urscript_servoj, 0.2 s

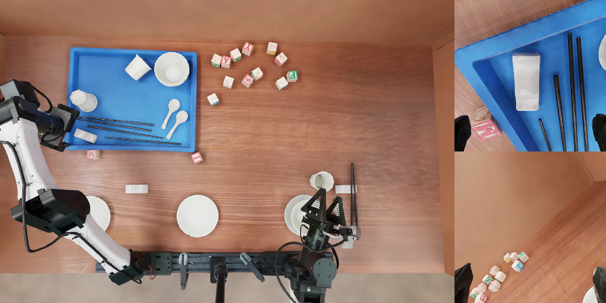R joints -4 0 1 1 15 39, 234 -309 201, 94 -33 1, -25 -73 -63, 91. L joints 27 143 136 -84 1 -42, 424 466 82, 0 -4 -100, 94 -34 2, 85. Camera 296 -4 940, 8 -3 -100, 2 -100 3
servoj([-0.0716, 0.0076, 0.0162, 0.0140, 0.2643, 0.6869]) # right
rq_move(0) # right
servoj([0.4781, 2.5031, 2.3740, -1.4679, 0.0211, -0.7391]) # left
rq_move(17) # left

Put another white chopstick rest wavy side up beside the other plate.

servoj([0.4851, 2.5143, 2.3620, -1.4375, -0.0097, -0.7585]) # left
rq_move(16) # left
